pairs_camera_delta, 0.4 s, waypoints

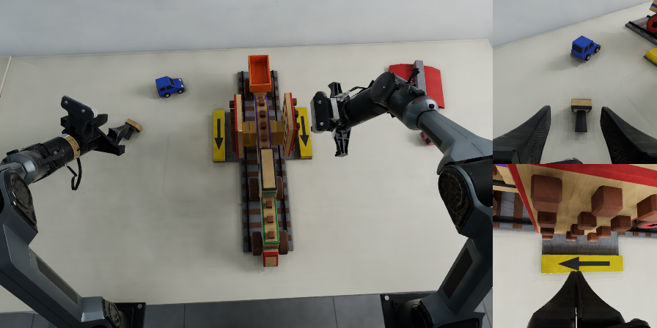R 166 -84 860, -46 21 86, -4 -98 21, 0. L -319 -95 881, 38 -42 82, 88 44 -18, 57. Camera 827, 0 -43 -90

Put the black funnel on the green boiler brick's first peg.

R: position x=+0 y=+0 z=+0 rotation rx=+0.1 ry=+0.0 rz=-0.1 | L: position x=+10 y=+0 z=+9 rotation rx=+0.1 ry=+2.0 rz=+0.0 grip=+1
